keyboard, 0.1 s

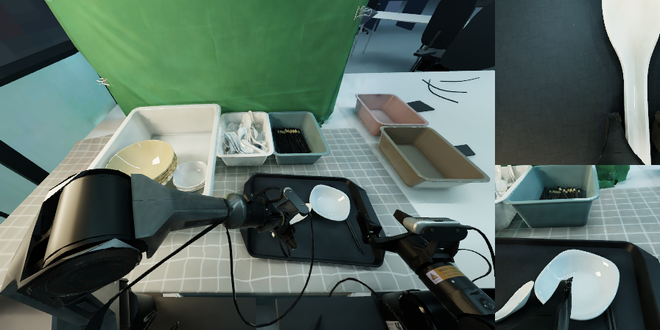R 325 402 179, -6 35 93, 100 5 4, 100. L 106 524 200, 36 91 20, 49 0 -87, 31. Camera 545, -1 75 66, 100 2 0

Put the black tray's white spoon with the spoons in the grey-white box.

L> x30
